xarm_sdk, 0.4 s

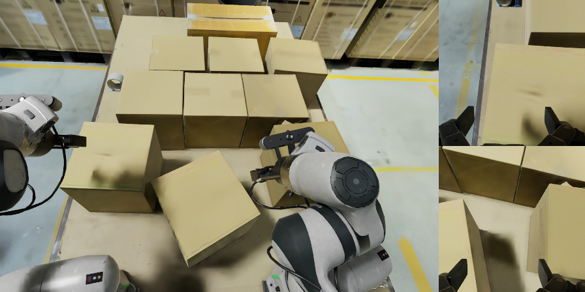R 268 -199 381, 51 1 -86, 19 -98 10, 89. L 346 377 397, 49 0 -87, 1 -100 0, 89. Camera -29 17 971, 53 -10 -84, -6 -100 8
right.set_servo_cartesian([268.5, -198.6, 380.9, 173.6, -29.8, 13.9])
right.set_gripper_position(849)
left.set_servo_cartesian([346.3, 377.5, 396.9, 179.8, -29.1, 0.7])
left.set_gripper_position(850)

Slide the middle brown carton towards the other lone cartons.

right.set_servo_cartesian([225.7, -146.2, 375.5, 172.0, -29.7, 17.1])
